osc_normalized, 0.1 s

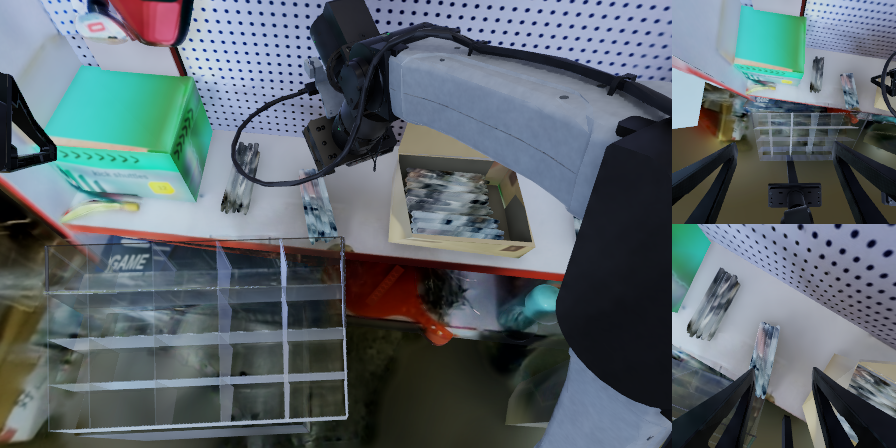R 434 -33 120, 39 16 -91, 38 -92 0, 61. L 279 275 312, 45 0 -89, 1 -100 1, 98. Camera 56 -3 550, 51 -4 -86, -5 -100 2

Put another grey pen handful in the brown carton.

[0.004, 0.055, -0.051, -0.006, 0.034, -0.049, -0.47, 0.000, 0.000, 0.000, 0.000, 0.000, 0.000, -1.00]
